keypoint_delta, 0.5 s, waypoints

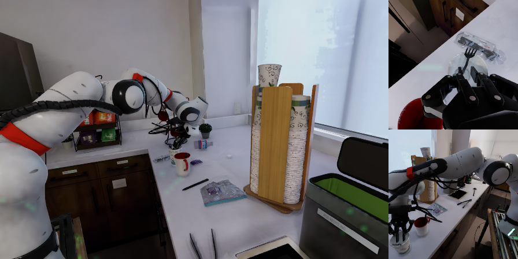R -133 409 1069, -52 83 21, 40 2 92, 26. Camera 511, -1 27 96, 100 5 0

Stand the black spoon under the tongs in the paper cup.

R499494496497499502503499509
